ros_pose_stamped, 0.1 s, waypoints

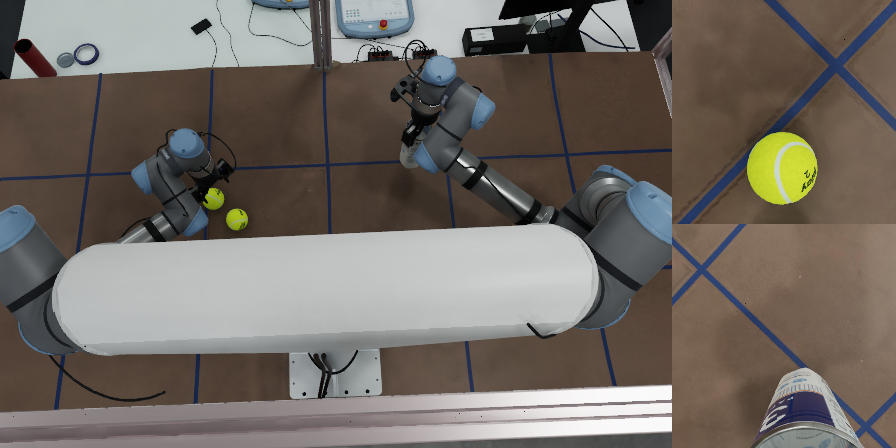R 572 -276 233, 1 2 -100, 70 -71 0, 75. L 478 334 114, 0 -2 -100, 70 -71 2, 87. Camera -172 -24 1587, 34 0 -94, -5 -100 -2
right_pose: {position: {x: 0.5723, y: -0.2757, z: 0.2333}, orientation: {x: -0.926, y: -0.378, z: -0.011, w: 0.006}}
right_gripper: {position: 0.0754}
left_pose: {position: {x: 0.4785, y: 0.3341, z: 0.1138}, orientation: {x: 0.925, y: 0.381, z: -0.006, w: 0.011}}
left_gripper: {position: 0.0869}

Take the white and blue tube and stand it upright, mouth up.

right_pose: {position: {x: 0.5973, y: -0.3074, z: 0.1871}, orientation: {x: -0.926, y: -0.379, z: 0.001, w: 0.001}}
right_gripper: {position: 0.0363}
left_pose: {position: {x: 0.4783, y: 0.3451, z: 0.0862}, orientation: {x: 0.926, y: 0.378, z: -0.003, w: 0.004}}
left_gripper: {position: 0.0873}
